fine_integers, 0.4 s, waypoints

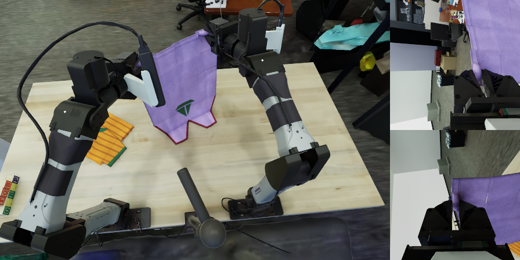R 484 -102 412, 87 41 -28, -26 -10 -96, 11. L 370 105 407, 87 -37 -31, -37 -10 -92, 12. Camera -112 -20 851, 48 -3 -87, -8 -100 -1
48444,-10241,41176,-16123,10450,-7623,1142,37036,10519,40695,-14190,16735,-14183,1156

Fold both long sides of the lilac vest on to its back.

44167,-13334,38603,-16447,10451,-7518,0,33869,7842,39258,-14096,15925,-14637,0
